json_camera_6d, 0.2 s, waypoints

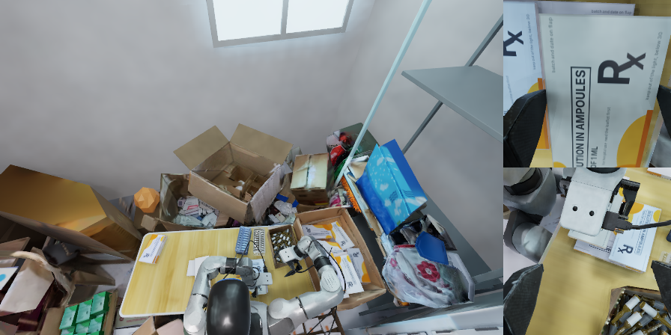R 129 435 860, -62 71 33, -42 -65 63, 81. L 15 565 934, 17 65 74, 10 73 -67, 75. Camera 1125, -3 -67 -74
{"right": {"position": [0.129, 0.435, 0.860], "rotation": [-0.664, -0.256, -0.702, -0.417, -0.653, 0.632], "gripper": 0.081}, "left": {"position": [0.015, 0.565, 0.934], "rotation": [0.981, -0.187, -0.060, 0.099, 0.734, -0.672], "gripper": 0.075}}

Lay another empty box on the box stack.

{"right": {"position": [0.129, 0.435, 0.860], "rotation": [-0.664, -0.256, -0.702, -0.417, -0.653, 0.632], "gripper": 0.082}, "left": {"position": [0.019, 0.567, 0.937], "rotation": [0.983, -0.165, -0.076, 0.073, 0.742, -0.666], "gripper": 0.065}}
